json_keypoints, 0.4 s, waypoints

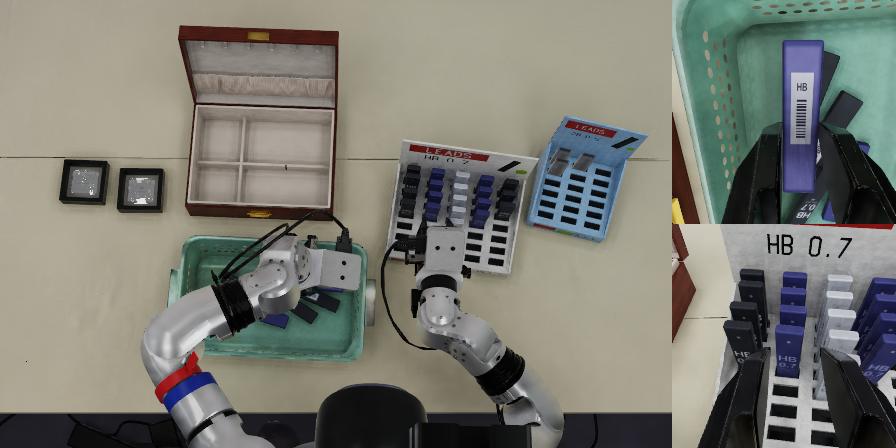R 366 -100 112, 93 -2 -38, -2 -100 0, 28. L 288 78 71, 3 -21 -98, -100 7 -5, 19. Camera 1 35 1367, 28 1 -96, 3 -100 0
{"right": {"points": [254.9, -98.4, 157.0, 366.4, -76.0, 111.6, 365.6, -124.4, 111.5]}, "left": {"points": [284.0, 102.3, 187.9, 268.4, 79.1, 69.6, 307.4, 76.2, 71.5]}}

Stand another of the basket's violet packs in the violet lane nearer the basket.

{"right": {"points": [197.7, -138.1, 146.8, 291.0, -57.4, 149.6, 317.5, -108.8, 151.8]}, "left": {"points": [289.6, 100.3, 275.6, 266.9, 41.8, 172.5, 291.8, 32.4, 175.9]}}
